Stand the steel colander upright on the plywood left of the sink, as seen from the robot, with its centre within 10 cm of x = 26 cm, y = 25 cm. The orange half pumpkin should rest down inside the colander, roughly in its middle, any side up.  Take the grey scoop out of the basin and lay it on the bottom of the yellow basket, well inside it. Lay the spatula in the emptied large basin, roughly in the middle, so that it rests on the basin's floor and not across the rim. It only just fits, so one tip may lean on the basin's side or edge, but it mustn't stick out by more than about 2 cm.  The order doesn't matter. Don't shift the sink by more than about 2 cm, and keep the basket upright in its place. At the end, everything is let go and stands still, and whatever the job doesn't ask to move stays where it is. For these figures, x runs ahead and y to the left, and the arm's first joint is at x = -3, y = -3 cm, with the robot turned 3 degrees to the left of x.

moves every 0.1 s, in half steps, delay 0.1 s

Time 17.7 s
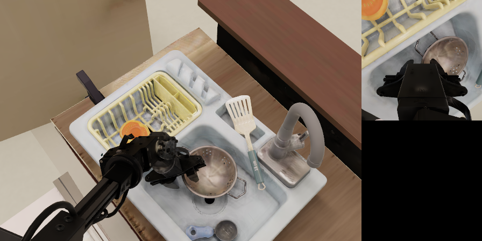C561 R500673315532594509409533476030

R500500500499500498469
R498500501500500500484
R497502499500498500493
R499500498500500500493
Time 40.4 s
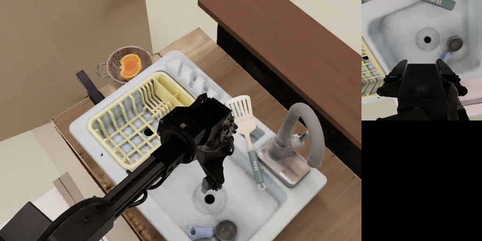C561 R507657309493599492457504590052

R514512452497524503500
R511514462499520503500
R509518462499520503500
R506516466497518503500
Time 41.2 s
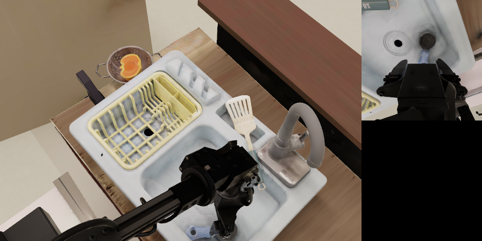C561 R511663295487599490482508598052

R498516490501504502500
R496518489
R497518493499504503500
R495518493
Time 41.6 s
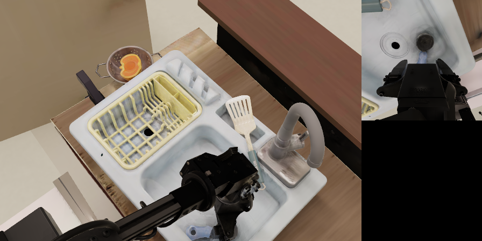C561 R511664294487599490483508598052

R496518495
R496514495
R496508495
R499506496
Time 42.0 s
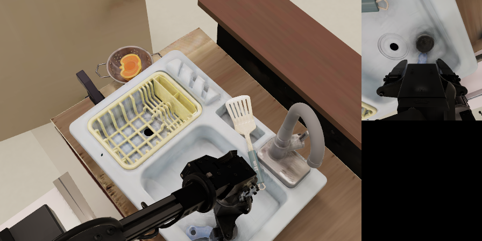C561 R511666294487599490483508598052

R499506496
R499504496
R496504495
R497504497
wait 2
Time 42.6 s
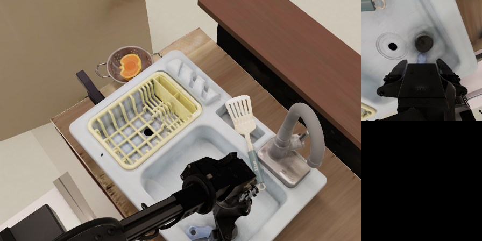C561 R511667294486598489484508598052

hold
R497518497500500500485
R497532497500500500485
R494532496500500500492
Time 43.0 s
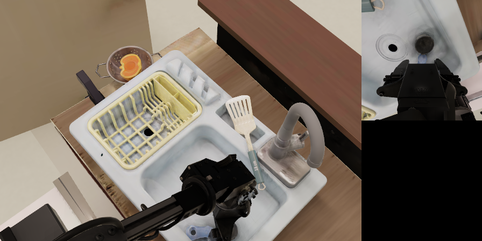C561 R511670293487599490484508598039

R494526496
R495520498
R497516497
R495516498
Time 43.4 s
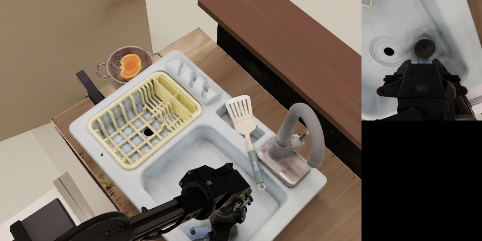C561 R510675293487599490485508598038

R495516498
R497514497
R497512499
R498506501
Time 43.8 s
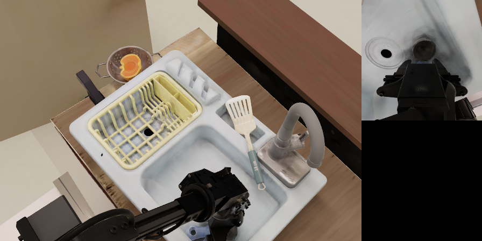C561 R509677293487599490485508599038

R500502500
hold
hold
R500500500500500500461
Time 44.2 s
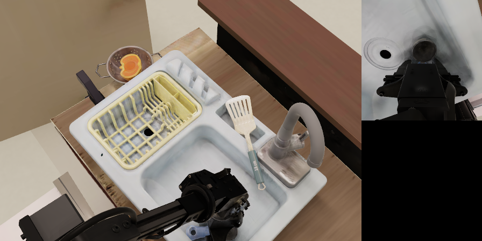C561 R509678292486599490485508599038

R498500501500500500461
R500500500500498500476
R499500498498498501481
R500500500498500501482
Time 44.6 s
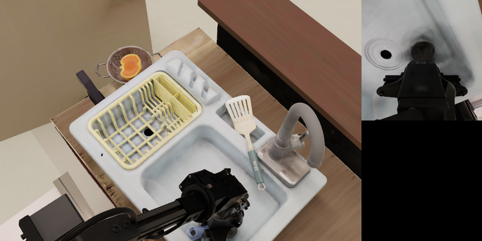C561 R509678293487599490485507599019

R500500500500500500482
R502468510500484500490
R503438520498468501490
R499422532500462500490
R499416541502460495490
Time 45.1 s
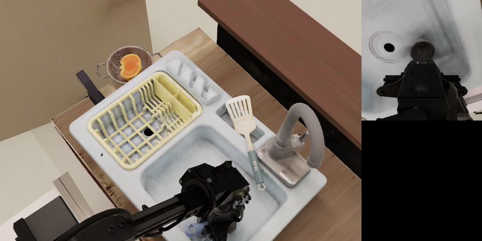C561 R509672294484598488475508597019

R491426549504458494490
R483436551502460495490
R488460535501474497490
R498480516503490497490
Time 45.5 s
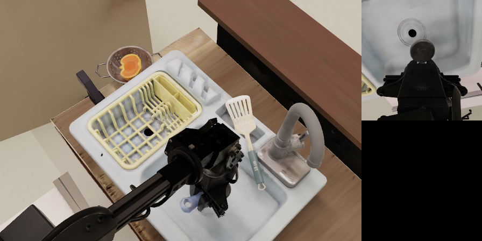C561 R506660302488598485451507587019

R501490504
R503490501
R503490501
R503490501
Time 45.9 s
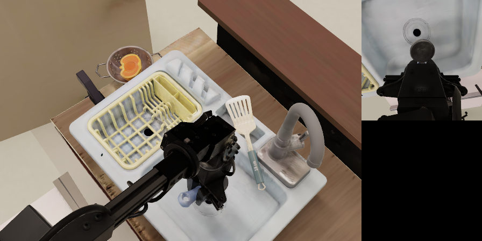C561 R505659304489598485449507586019

R503494501
R503496501
hold
hold
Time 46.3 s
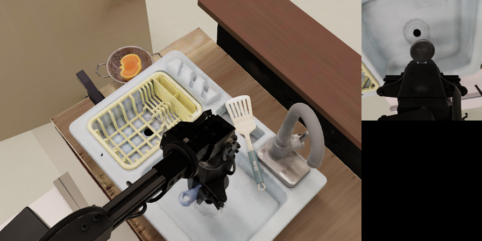C561 R506659304490598486449507586019

R484490521500484500490
R469482542500470500490
R457486555500462500490
R452494555499462498490
R450500553500462500490
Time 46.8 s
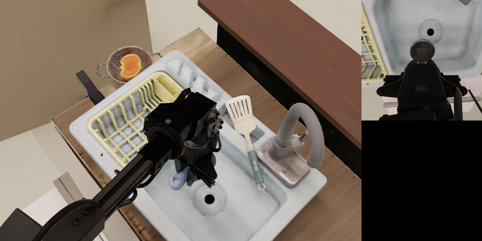C561 R500655311494599486434507575019

R450506553496462501490
R449510552496462501490
R449512552498462501490
R449518552496462501490
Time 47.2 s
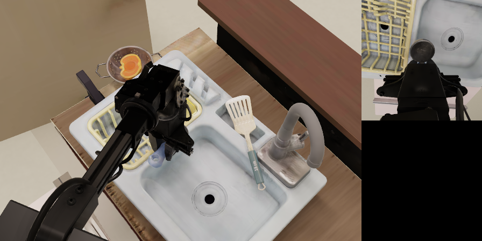C561 R491655321498599485417507555019

R449524552496462501490
R452538548497462499490
R457548544499462498490
R472538528498476501490
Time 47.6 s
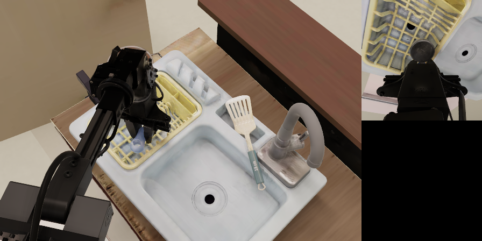C561 R481659330502598482405508531019

R483534517498482501490
R489538515500480500490
R493544509500482500490
R494542502498486501490
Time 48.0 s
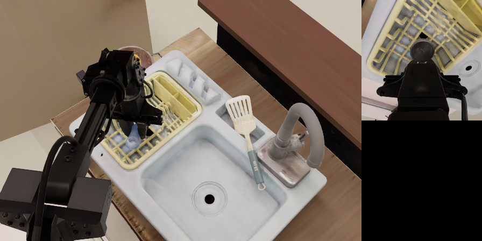C561 R478665335505599485401507515019

R497536499497488499490
R496534495496490500490
R496530495496492501490
R497528497498494501490
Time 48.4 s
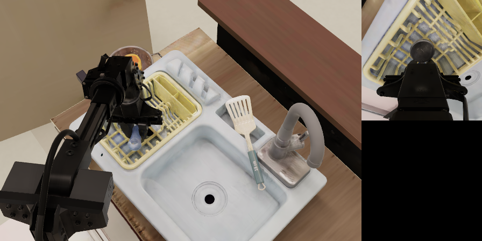C561 R478669335507599485401508509019

R496528495497494499490
R496528495497492499490
R496526495496494501490
R498520494
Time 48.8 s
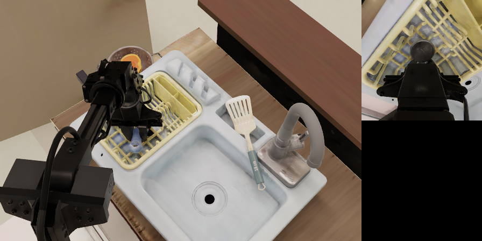C561 R478672335508599486400508505019

R498514494
R498512494
R497514497
R497512497
R498512494
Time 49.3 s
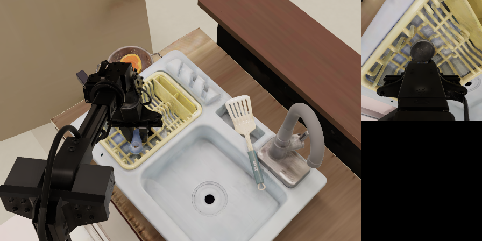C561 R478672335507599485400508504019

R499508496
R497506499
R497504499
hold
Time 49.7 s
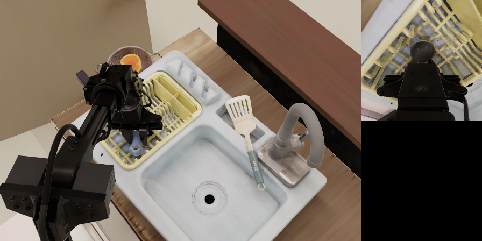C561 R478674335507599485400508504019

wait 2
R500500500500498500514
R500500500500500500510
R500500500500500500507
hold
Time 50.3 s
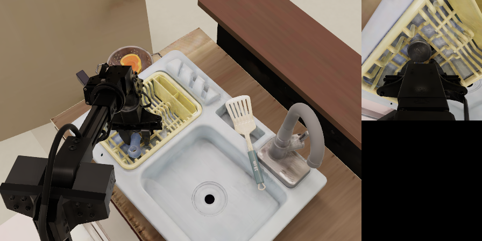C561 R478674335507599485400508504028

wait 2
R499486503
R498470505
R500448506
R508430505
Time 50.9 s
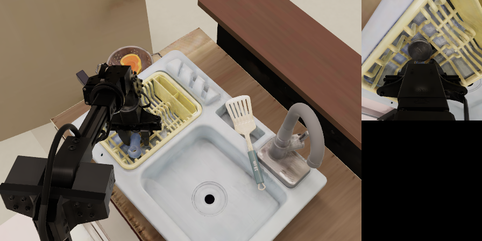C561 R478673334507598483400508503028

R530430499
R549442488
R564458476
R573466472504504499500
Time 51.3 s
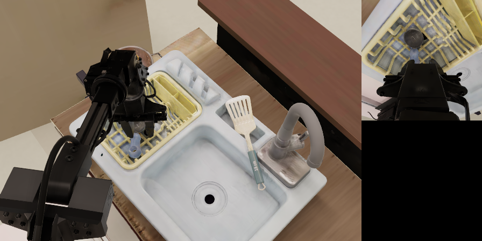C561 R482663333507598484400507500028

R572474470508500493500
R573480466510494488500
R572484464514492486500
R572490464514492486500
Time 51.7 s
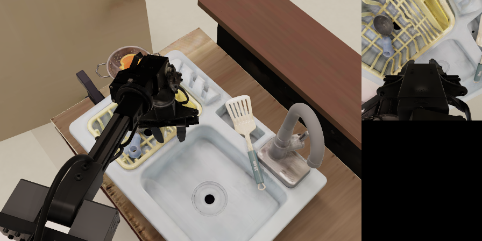C561 R496658328512599489401512496028

R571492462514492486500
R568492465514492486500
R566492464515494488500
R558492467513496489500
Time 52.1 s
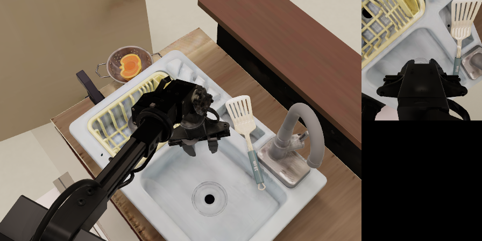C561 R509658322521598501403521489028

R552494469511496489500
R549494473510496492500
R544494475507500495500
R538494477505502496500
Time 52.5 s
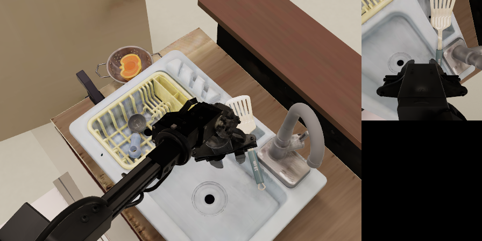C561 R520658317527596508405528485028

R530494482506502498500
R525494486506500498500
R521494488
R516496492
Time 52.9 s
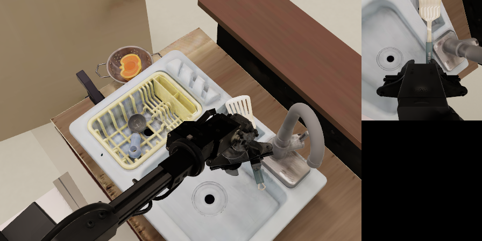C561 R525657314528595511406530485028

R516496492504500499500
R517496494
R516494492505502496500
R513494495
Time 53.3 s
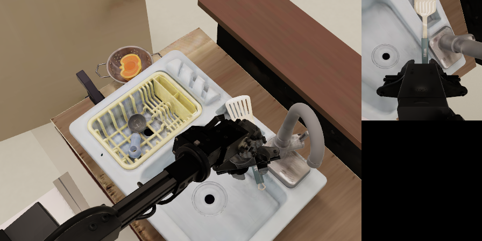C561 R528657313529595512406531485028

R507496495
R503496497
R504496499
R502496499
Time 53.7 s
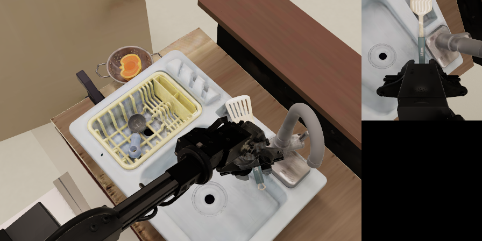C561 R529657312530594513406532486028

R502496499
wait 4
R506514500
R508524503
R507528502
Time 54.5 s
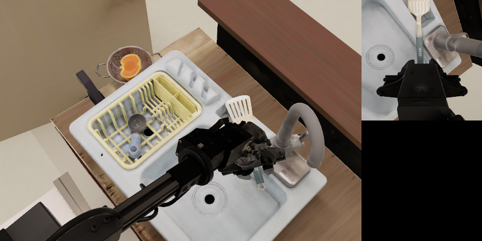C561 R530657313532594515407534486028

R504532499
R504524499
R501522497
R502522499
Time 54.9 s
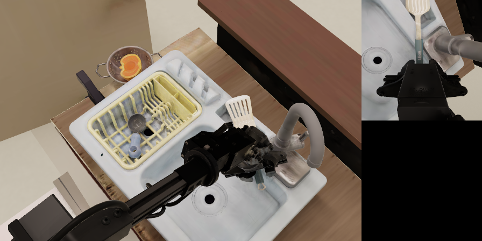C561 R531661313532594515407534486028

R502522499
R502522499
R501516497
R499510496
